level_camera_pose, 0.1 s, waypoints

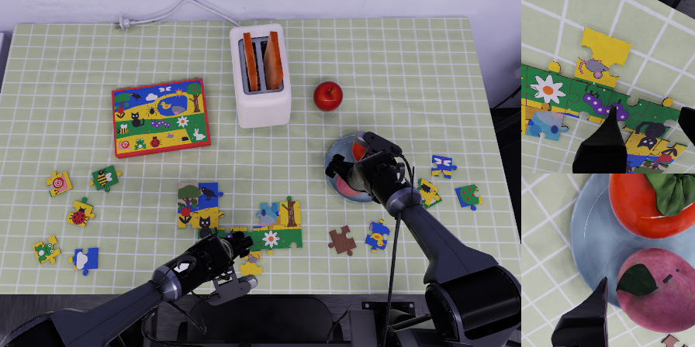R 229 809 190, 9 99 14, 86 -1 -51, 94. L -87 811 23, -3 100 9, -94 1 -35, 68. Camera 848, 0 97 25, 100 0 0
R557702298509599514586499449094 L478703256497600509406501465068

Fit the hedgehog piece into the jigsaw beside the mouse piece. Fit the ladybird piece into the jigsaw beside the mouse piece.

R559685296508599513580501440095 L441702263500600505481505402068
